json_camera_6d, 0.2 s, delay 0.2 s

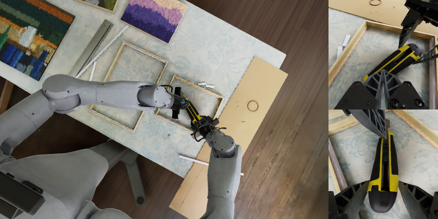R 158 49 943, -32 -44 84, 85 -53 4, 47. L 108 -19 923, 64 11 76, -10 99 -5, 0. Camera 960, 0 -5 -100
{"right": {"position": [0.158, 0.049, 0.943], "rotation": [-0.427, -0.726, -0.539, 0.847, -0.529, 0.041], "gripper": 0.047}, "left": {"position": [0.108, -0.019, 0.923], "rotation": [0.765, 0.042, -0.643, -0.101, 0.993, -0.055], "gripper": 0.000}}

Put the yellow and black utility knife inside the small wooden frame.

{"right": {"position": [0.158, 0.049, 0.943], "rotation": [-0.426, -0.727, -0.539, 0.847, -0.529, 0.044], "gripper": 0.002}, "left": {"position": [0.108, -0.019, 0.933], "rotation": [0.766, 0.045, -0.641, -0.102, 0.993, -0.052], "gripper": 0.000}}
